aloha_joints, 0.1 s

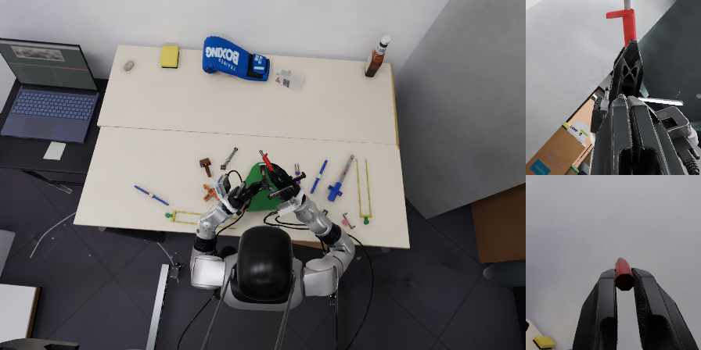R joints -36 -35 24 -41 4 5 -6, 264 -2 353, 46 63 63, 28 -77 57, 12. L joints -12 14 1 -34 -99 34 -19, 235 29 294, 37 -66 65, -76 19 62, 0. Camera -13 14 1079, 33 1 -94, 6 -100 1
[-0.205, 0.250, 0.009, -0.601, -1.721, 0.589, -0.329, 0.00, -0.631, -0.613, 0.421, -0.715, 0.073, 0.081, -0.111, 0.14]

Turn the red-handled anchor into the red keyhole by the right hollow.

[-0.168, 0.317, 0.054, -0.601, -1.653, 0.617, -0.423, 0.00, -0.844, -0.599, 0.333, -0.754, 0.320, 0.483, -0.047, 0.00]
